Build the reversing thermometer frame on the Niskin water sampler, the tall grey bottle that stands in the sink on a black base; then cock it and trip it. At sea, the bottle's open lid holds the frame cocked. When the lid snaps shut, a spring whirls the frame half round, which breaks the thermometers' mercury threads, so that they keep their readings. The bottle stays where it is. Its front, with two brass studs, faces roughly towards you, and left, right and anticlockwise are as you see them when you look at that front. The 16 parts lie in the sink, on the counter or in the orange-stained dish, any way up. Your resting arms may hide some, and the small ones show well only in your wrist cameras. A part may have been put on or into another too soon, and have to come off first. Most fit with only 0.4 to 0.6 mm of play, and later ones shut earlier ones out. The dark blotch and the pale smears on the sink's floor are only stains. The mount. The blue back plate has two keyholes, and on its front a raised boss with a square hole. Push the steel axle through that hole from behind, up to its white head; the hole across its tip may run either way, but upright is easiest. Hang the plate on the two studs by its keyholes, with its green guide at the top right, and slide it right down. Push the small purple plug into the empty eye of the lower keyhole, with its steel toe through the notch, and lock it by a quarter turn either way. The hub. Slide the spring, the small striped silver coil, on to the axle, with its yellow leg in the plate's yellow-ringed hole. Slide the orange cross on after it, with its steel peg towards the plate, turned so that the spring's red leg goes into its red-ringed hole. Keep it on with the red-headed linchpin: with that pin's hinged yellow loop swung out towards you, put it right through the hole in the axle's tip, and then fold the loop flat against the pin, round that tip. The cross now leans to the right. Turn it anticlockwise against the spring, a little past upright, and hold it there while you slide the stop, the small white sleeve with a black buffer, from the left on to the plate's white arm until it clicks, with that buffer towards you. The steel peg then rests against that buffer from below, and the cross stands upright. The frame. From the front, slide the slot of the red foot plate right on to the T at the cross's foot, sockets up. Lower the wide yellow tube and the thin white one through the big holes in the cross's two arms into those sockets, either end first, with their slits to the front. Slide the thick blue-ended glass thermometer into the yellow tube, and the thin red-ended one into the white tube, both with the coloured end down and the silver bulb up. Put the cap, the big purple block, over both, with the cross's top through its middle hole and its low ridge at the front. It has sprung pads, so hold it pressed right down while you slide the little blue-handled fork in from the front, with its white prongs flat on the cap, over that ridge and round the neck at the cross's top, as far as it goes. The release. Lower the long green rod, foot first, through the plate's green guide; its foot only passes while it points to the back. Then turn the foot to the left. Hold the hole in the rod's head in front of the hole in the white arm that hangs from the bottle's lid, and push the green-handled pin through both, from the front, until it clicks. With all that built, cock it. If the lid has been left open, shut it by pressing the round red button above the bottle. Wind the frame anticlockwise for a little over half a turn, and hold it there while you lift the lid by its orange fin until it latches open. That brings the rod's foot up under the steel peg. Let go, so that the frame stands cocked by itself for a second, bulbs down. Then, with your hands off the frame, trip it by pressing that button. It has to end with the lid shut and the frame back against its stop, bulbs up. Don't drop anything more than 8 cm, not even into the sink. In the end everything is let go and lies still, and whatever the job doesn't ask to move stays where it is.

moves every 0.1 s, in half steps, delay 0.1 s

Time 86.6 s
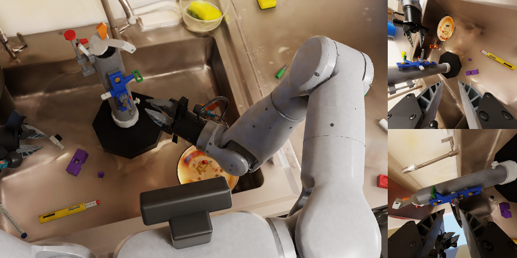C564 R471716372414503551485593468029e560646349 L415708343547579540452560436029e414595277

R490484497471520512500
R490486497471520512500
R488484495471518512500e524514496
R490486497471518512500e524514496
R492484499471522512500
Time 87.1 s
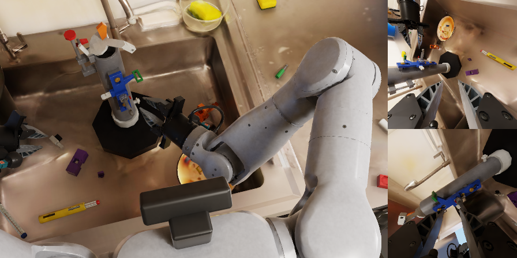C564 R468713372424511564469580449029e564648348 L415708343547579540452560436029e414595277

R490484497471520510500
R488482495471518512500
R490484499471520512500
R488484499471520512500
R488482497473520512500
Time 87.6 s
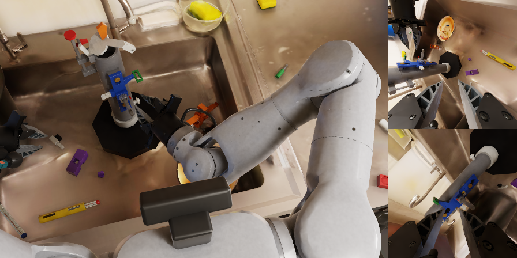C564 R466710372436525573451560437029e566650348 L415708343547579540452560436029e414595277

R488482497473520512500
R488484497473518512500
R486482499473518512500
R488482499473520512500
R486480499473520512500
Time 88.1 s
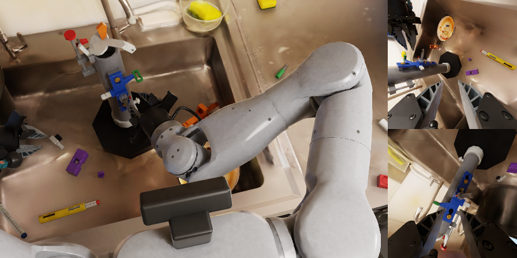C564 R464707372447539575435538435029e564652349 L415708343547579540452560436029e414595277

R486482501471520512500
R488482503473520512500
R488482503473520512493
R488482501473520512493
R488480503473520512500
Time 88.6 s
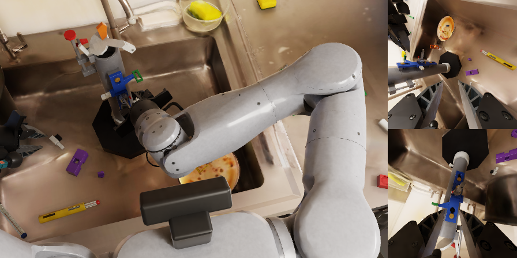C564 R462704371457555572420514441023e561652349 L415708343547579540452560436029e414595277

R488484503473520512500
R490482503473520512500
R490484503473520510500e484476503
R492488505485512507500e488476503
R493486507
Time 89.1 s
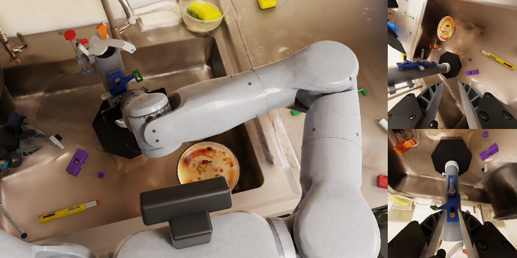C564 R460701371462567564412495453022e558651349 L415708343547579540452560436029e414595277

hold
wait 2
R500502500498502500500e498500500
R497512494494502501500e496500500
R493524485488500501500e494502499
R492538475480500500500e494504501
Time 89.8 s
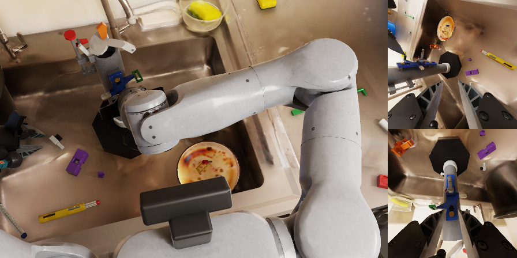C564 R459703370462570561411492454022e557651350 L415708343547579540452560436029e414595277

R489548469474504502500e490506501
R485556461470504503500e488508501
R484560452463506505500e488510501
R484562448459508505500e486510501
R479560444457512506500e484512501
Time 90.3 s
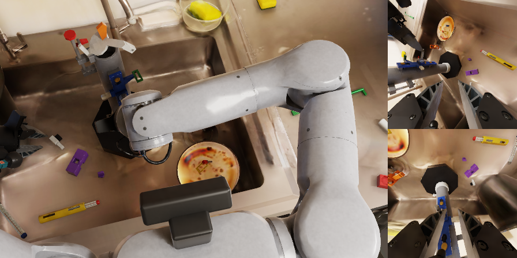C564 R455717358461584538410475463022e554652350 L415708343547579540452560436029e414595277

R477558440455516508500e480512500
R473554439455518508500e480514500
R471550443455522508500e478514500
R469544445453526510500e478514498
R466540451453530508500e478516498
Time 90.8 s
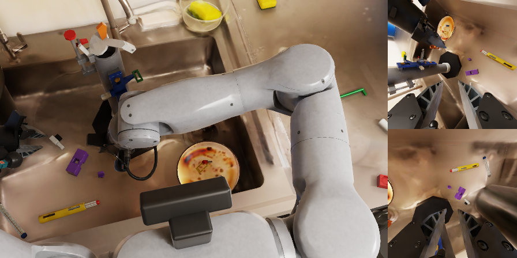C564 R446731341457590504410457501022e549656350 L415708343547579540452560436029e414595277

R465536461455534508500e476516498
R463534469459538509500e476516498
R466534481461542505500e476516496
R467534489464544503500e474516496
R468534499466544501500e476516496
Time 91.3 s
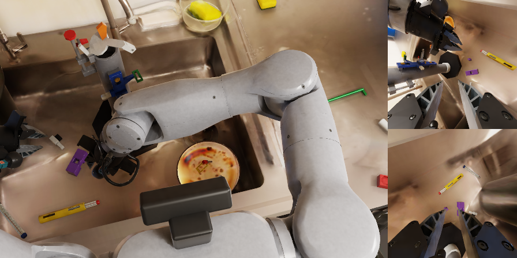C564 R437738335450586490421459545022e544659349 L415708343547579540452560436029e414595277

R473538508470546499500e476518494
R479540516474548496500e476516494
R485542517476546494500e476516494
R490544521479544492500e478514494
R498546524481542490500e478514494
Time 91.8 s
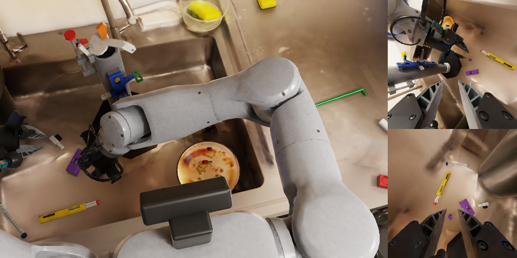C564 R432748339448585491452479585022e538663348 L415708343547579540452560436029e414595277

R502546524483540488500e480514494
R506544523485538489500e483514492
R510542519489534487500e482512494
R515542517489530487500e484510495
R515536513491526489500e486510495
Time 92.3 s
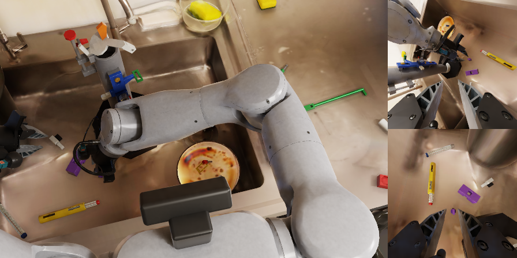C564 R433757344454589496478494597022e534666346 L415708343547579540452560436029e414595277

R517532514493522487500e488508495
R515528507493518489500e488508495
R512522505495516492500e492506495
R510518503497510494500e494506497
R506510501498504498500e496502498
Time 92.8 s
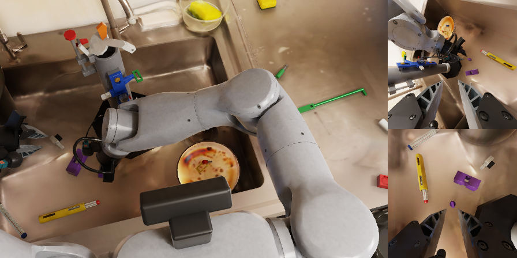C564 R437763347461592497494500600022e531667345 L415708343547579540452560436029e414595277

R504506500e498502500
hold
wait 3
R496518502502492498500
R490536503502482498500
R486544499500486500500
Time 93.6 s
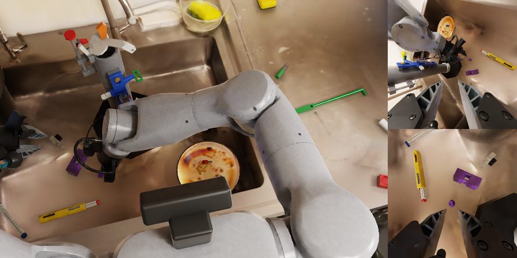C564 R436767347462592496489500599022e529668344 L415708343547579540452560436029e414595277

R484542497
R489532493
R491522493
R494512495
R496508496
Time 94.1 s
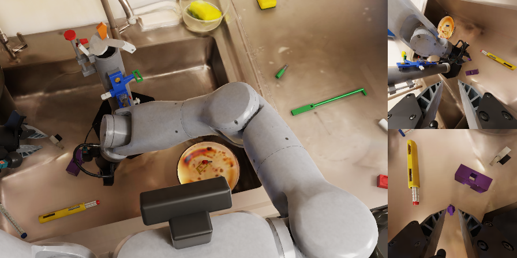C564 R434774347462592495487500599022e524672341 L415708343547579540452560436029e414595277

R498504498500500500478
R500502498500500498478
R500502498500500498491
hold
hold
